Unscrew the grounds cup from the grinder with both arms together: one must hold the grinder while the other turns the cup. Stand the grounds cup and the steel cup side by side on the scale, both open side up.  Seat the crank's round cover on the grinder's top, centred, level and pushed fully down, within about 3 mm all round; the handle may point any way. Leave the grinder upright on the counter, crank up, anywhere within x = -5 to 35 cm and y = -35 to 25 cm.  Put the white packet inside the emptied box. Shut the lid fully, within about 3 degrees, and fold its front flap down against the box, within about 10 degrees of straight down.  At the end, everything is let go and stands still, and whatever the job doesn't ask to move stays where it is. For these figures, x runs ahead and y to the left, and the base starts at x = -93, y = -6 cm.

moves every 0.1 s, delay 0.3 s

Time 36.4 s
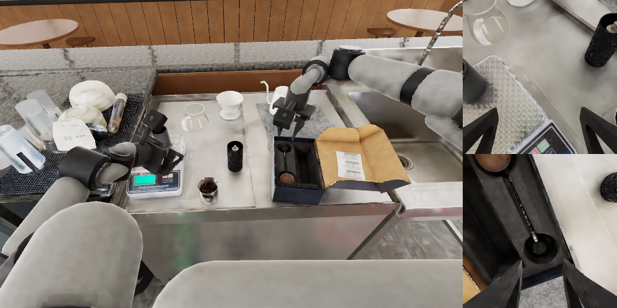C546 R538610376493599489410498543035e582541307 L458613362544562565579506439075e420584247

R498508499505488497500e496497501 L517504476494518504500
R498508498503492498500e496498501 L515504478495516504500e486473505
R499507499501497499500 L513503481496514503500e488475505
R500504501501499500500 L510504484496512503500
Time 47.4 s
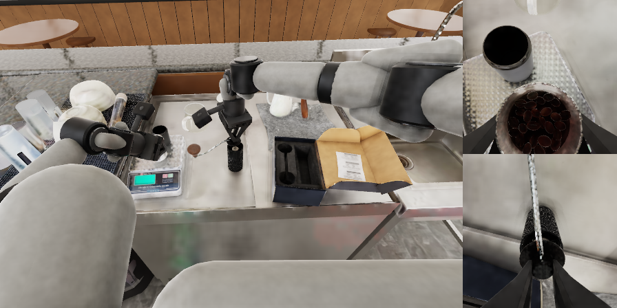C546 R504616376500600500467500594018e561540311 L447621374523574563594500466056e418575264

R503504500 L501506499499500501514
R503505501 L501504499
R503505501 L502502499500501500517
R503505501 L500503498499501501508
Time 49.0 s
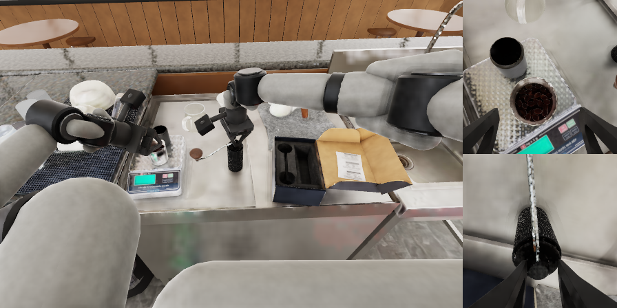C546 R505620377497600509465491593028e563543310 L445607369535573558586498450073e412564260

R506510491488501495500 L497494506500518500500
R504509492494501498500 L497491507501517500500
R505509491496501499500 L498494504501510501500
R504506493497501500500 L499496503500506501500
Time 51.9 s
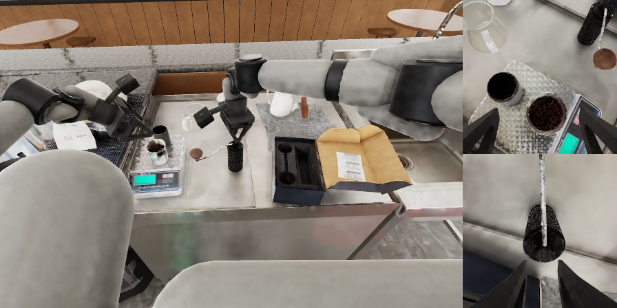C546 R504608374499600501462499593028e564534310 L440598374557571540558500418073e410552265

R534490492502493499509
R537493492503488498509
R529496495502492499505
R531495497503492499509
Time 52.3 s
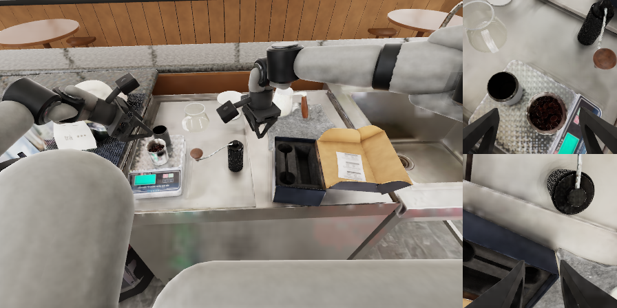C546 R525607370501600502456498590038e582531304 L444602374558571540557500418073e412555266

R532495493504486499508
R526497494503490498500
R531497497503491498509
R530496493503485499509
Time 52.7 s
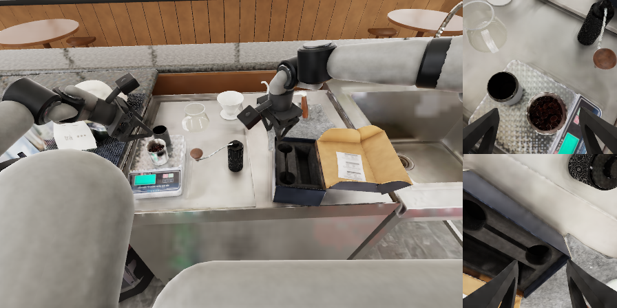C546 R534606368501600506442496582048e590528299 L444602374558571540557500418074e412555266

R526496495502491499505
R530497496503492498509
R530496493504485499508
R525497494503490499500
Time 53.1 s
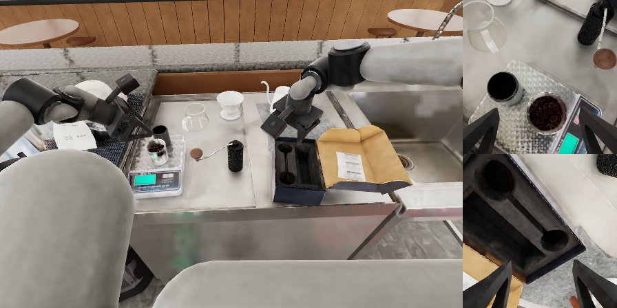C546 R546606366502600509432495573056e597524293 L444602374558571540557500418074e412555266

R530496496503492499509
R530496493504486499509
R526497494502490499505
R529497495502491498509
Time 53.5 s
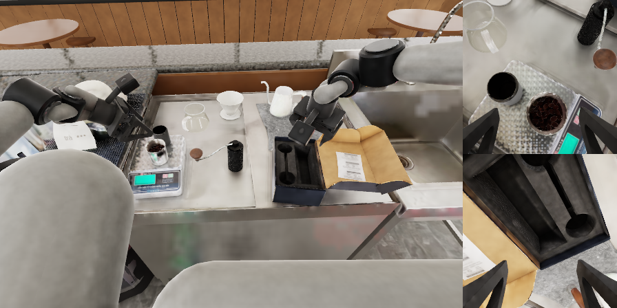C546 R553602363501599515416492554070e600519288 L441598374557571540558500418074e410552265

R529496494504486499508
R527496496503491499500e512498486
R529499495502494499508e511500487
R529503494503490499508
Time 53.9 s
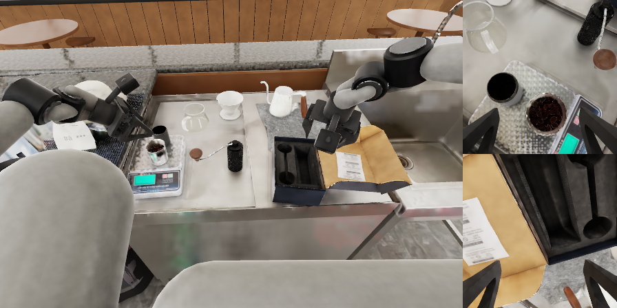C546 R563602361499598519408492537079e604517283 L440598374557571540558500418074e410552265

R521503494502494499500
R518507495500499500500
R515509496500498500500
R514510495
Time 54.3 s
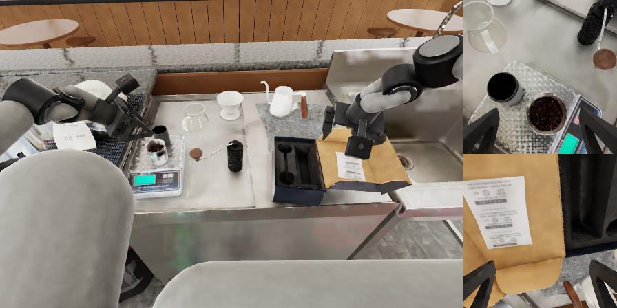C546 R572602359499598522404493528087e607517279 L441598374557571540558500418074e410552265

R516509497
R513509498
R511509497
R509507497
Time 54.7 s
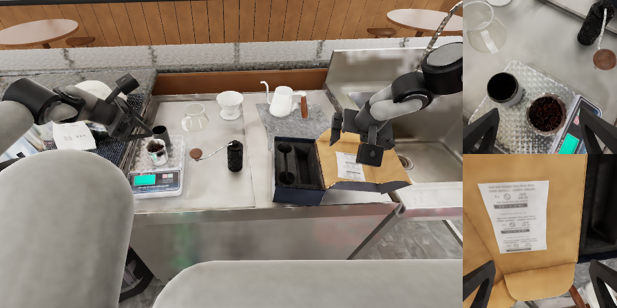C546 R575605358498597522403492525087e608518278 L441598374557571540558500418074e410552265

R509505498
R507505499
R505506499
R503506499
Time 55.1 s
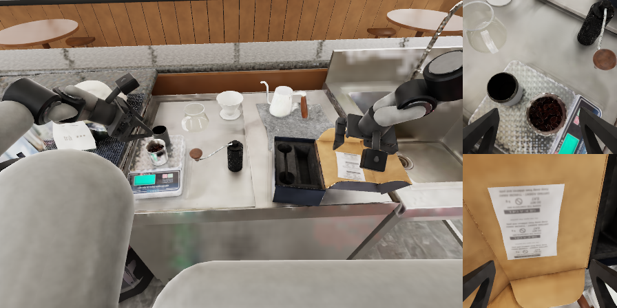C546 R578608357498598522403492525087e609519277 L441598374557571540558500418074e410552265

R504507500
R503504500
R503501501
R502499502
